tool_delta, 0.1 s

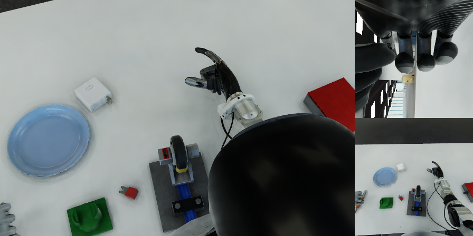R 34 631 487, -96 -17 22, -18 -19 -96, 84, tips -16 -42 138, -19 -145 130, 5 -76 88, 19 -80 85, 30 -85 75. L -330 684 147, -34 93 16, 92 29 26, 31, tips -3 75 135, -5 119 134, 7 79 84, 22 81 85, 36 82 77. Camera 714, 0 86 50, 100 0 0

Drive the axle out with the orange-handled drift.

R500500500 L498502506500500500505t500501500i500499500
